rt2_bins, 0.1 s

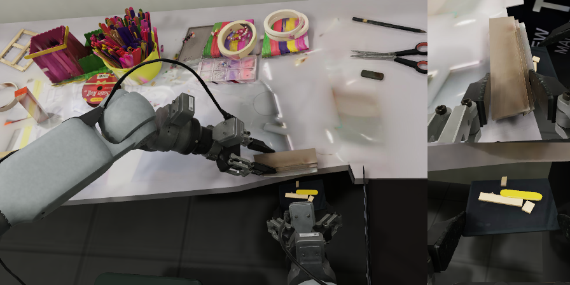R 518 -131 -46, 79 10 -60, 12 -99 0, 91. L 577 -72 32, 8 -73 -68, -99 -13 2, 38. Camera 146 -198 851, 48 25 -84, 12 -97 -22

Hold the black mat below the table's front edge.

0 125 128 128 129 128 128 52 129 131 128 128 128 128 194
